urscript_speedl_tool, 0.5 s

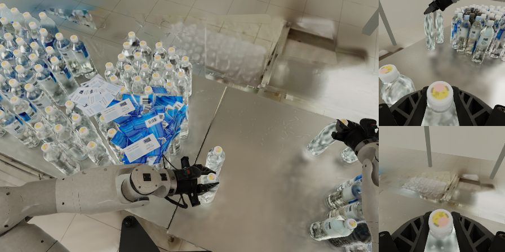R 551 814 438, 1 50 86, 100 1 -1, 28. L 90 817 236, 84 50 20, 23 0 -97, 29. Camera 1061, 2 89 46, 100 -2 0

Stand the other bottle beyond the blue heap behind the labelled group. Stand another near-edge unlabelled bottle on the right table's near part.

speedl(in_tool([-0.033, 0.103, -0.007, -0.21, -0.01, 0.13]), a=5) # right
rq_move(255) # right
speedl(in_tool([-0.012, -0.004, 0.049, 0.05, 0.00, -0.03]), a=5) # left
rq_move(255) # left
